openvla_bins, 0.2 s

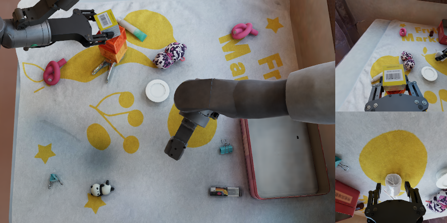R 92 -10 856, 11 2 99, -88 -47 10, 57. L -149 -203 757, 77 -22 59, 42 88 -22, 44. Camera 846, 2 -25 -97

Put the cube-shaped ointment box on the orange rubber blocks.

128 128 130 128 128 129 180 128 128 131 128 128 127 210
